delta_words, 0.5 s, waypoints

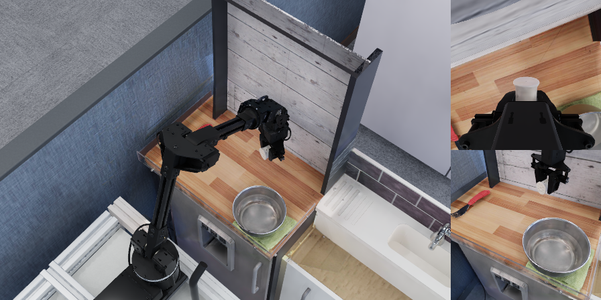R 93 1099 722, 2 100 1, 47 0 -88, 25. Camera 1181, -1 84 55, 100 1 0

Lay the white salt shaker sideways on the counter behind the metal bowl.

R right 49 down 16 near 32 ccw 1 tipleft 1 close 25
